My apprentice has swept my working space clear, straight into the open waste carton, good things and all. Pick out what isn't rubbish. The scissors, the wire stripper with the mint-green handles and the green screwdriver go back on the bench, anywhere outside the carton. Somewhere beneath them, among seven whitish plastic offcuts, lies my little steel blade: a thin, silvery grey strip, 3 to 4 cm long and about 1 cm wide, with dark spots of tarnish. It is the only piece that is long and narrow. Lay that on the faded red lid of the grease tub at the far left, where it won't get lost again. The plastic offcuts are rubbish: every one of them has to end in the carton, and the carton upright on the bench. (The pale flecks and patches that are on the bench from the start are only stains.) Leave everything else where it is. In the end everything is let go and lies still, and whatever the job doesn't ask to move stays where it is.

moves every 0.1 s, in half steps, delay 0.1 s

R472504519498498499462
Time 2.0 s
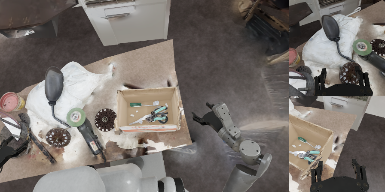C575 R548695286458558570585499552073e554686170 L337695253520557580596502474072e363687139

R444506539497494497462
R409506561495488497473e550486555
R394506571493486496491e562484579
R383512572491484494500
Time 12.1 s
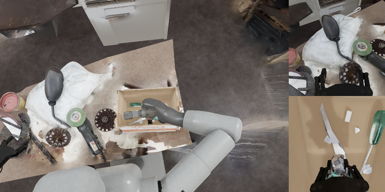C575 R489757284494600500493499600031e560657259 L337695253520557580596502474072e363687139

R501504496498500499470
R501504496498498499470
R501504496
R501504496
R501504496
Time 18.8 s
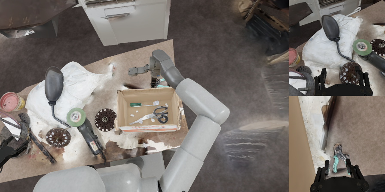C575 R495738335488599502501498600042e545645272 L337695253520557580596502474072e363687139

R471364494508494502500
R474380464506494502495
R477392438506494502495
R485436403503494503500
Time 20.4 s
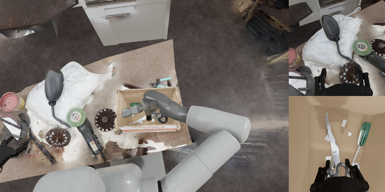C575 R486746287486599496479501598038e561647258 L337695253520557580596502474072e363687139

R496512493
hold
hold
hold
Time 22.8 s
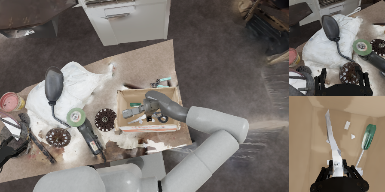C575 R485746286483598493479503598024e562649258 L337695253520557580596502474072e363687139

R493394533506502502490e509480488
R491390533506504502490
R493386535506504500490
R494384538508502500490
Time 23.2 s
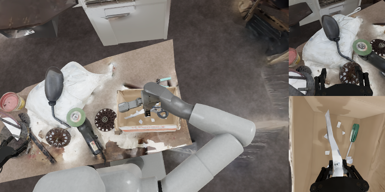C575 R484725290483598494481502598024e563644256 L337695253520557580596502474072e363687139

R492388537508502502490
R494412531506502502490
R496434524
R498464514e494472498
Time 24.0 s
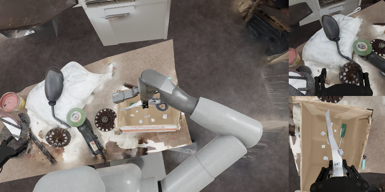C575 R483704297483599497482499598024e561635256 L337695253520557580596502474072e363687139

R499496502
R499496502
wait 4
R491500527499502498490
R482500553497500497490
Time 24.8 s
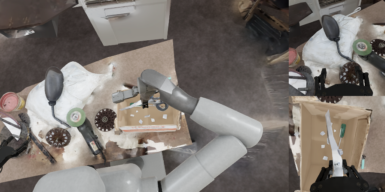C575 R483704298483599498482499598024e560634257 L337695253520557580596502474072e363687139

R471504585493500496490
R464506602491500494490
R459510613491500494490e383468572
R457514615489500493490e361456564
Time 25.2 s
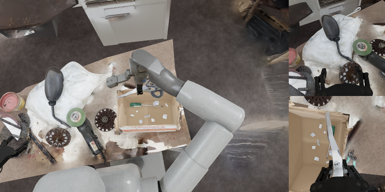C575 R476704315485599493481504598024e546631268 L337695253520557580596502474072e363687139

R458538611496500493490
R455562598498500493490
R454600554498498499490
R458618526505496503490
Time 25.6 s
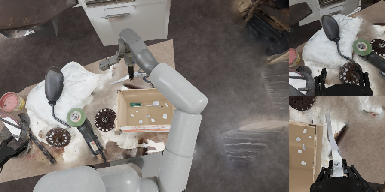C575 R466712335488599490480508598024e522631279 L337695253520557580596502474072e363687139

R462628502505496505490
R461626492502494507490
R462622488502494507490
R464618488503496505490
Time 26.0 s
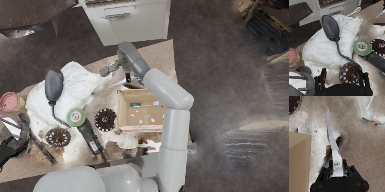C575 R458736337484599494477502597024e515644282 L337695253520557580596502474072e363687139

R472596488501496502490
R480576490501496502490
R490554497
R497546495
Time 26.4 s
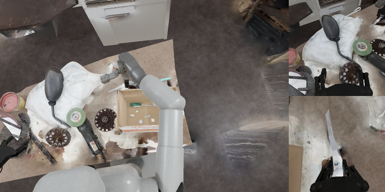C575 R453753336482598496474500597024e511654283 L337695253520557580596502474072e363687139

R501540498
R501538496
R501524496500500500514
R501512496500500500512
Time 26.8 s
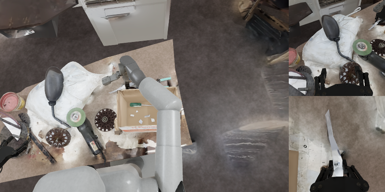C575 R452760336482598496474499597024e509659282 L337695253520557580596502474072e363687139

R502504499498500499510
R502504499
R501506496
R500506494
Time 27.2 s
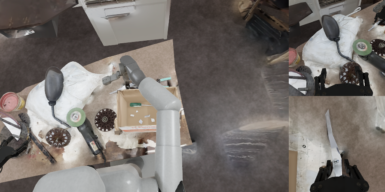C575 R453760336482598496475500597034e508659282 L337695253520557580596502474072e363687139

R501504496
hold
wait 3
R502470501
R502440501
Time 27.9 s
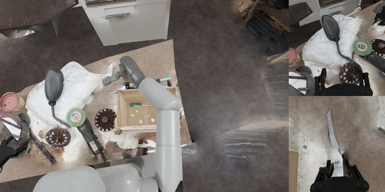C575 R453760335482598495474501597034e509658282 L337695253520557580596502474072e363687139

R510400503500506500500
R517380498498510501500
R524364496496512501500
R526360495494514500500
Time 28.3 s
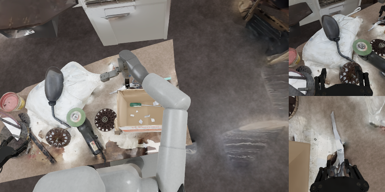C575 R456742334482598492480504598034e516648282 L337695253520557580596502474072e363687139

R530360487494516500500
R534362480494518500500
R543388447505514503481
R550414420517512507481
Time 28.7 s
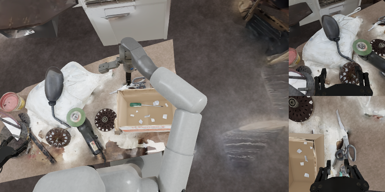C575 R463717329482598490492509599031e528634277 L337695253520557580596502474072e363687139

R556460391522508510487
R552490382526504511500
R548544391525506509500
R540578413527510509500e597582416
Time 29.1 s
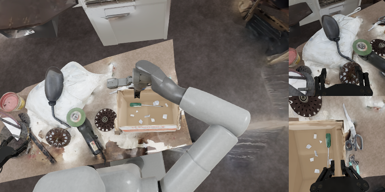C575 R474711310476597508499492600016e554633262 L337695253520557580596502474072e363687139

R532616442519510505500e561588444
R522632471515510504500
R516634486514510504500
R516630486512510503500
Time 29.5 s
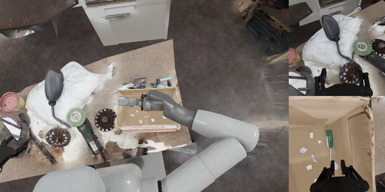C575 R480733303474593527507474596016e566647252 L337695253520557580596502474072e363687139

R514604487508508502500
R512580487504506501500
R504540493e499526496
R502514494e502516494
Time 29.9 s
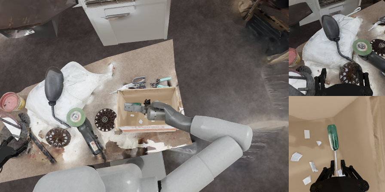C575 R482751302474590534513468594016e566655252 L337695253520557580596502474072e363687139

hold
hold
hold
R497514510
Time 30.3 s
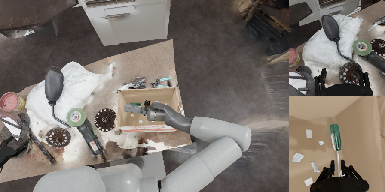C575 R482752301474590534513469594016e566657251 L337695253520557580596502474072e363687139

R491530516504500501500
R488530513
R492526506
R492520506
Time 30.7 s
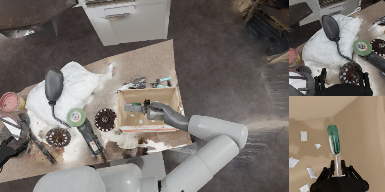C575 R481757304473590535513467594016e564659253 L337695253520557580596502474072e363687139

R492518506
R493516504
R493516504
R494510500
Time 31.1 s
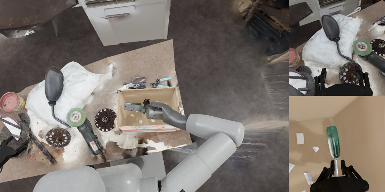C575 R481760305473590535513467594016e563660255 L337695253520557580596502474072e363687139

R496506499
R499504498
R499504498
R499504498
R499504498
R499504498
R499504498
R499504498
R499504498
R499504498
R499504498
R499504498
R499504498500498500486
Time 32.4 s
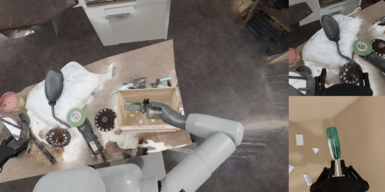C575 R480760306473590535513467593014e562660255 L337695253520557580596502474072e363687139

R499504498500498500486
R497502497500500500493
hold
hold
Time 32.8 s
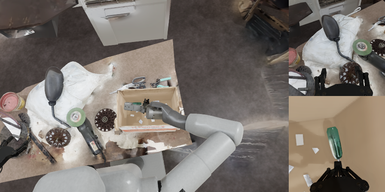C575 R480761306473590536513467593000e562661255 L337695253520557580596502474072e363687139

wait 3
R502488494
R505476489
R507468489486496496514
R505466491475494493512
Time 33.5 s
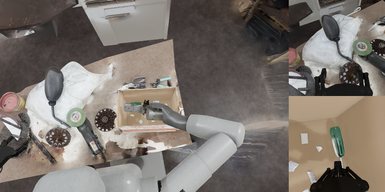C575 R480759302473591532512470595001e563659255 L337695253520557580596502474072e363687139

R501470502475494493526
R501480502474494495518
R502488507483496495527
R501490511490498497518
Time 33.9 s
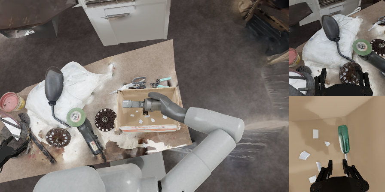C575 R481755300476596512506489599030e561655259 L337695253520557580596502474072e363687139

R500494506496498499511
R502496509
R500496506
R500496506
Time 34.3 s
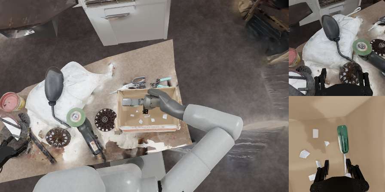C575 R481755300477597508505493600044e559654260 L337695253520557580596502474072e363687139

R500496506
R501498504
hold
hold
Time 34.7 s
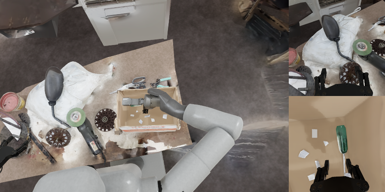C575 R481754301477597509505492600044e559654260 L337695253520557580596502474072e363687139

hold
R498506508506498500483
R497510518515496500483
R495516509511496499488
R498520499504498499500
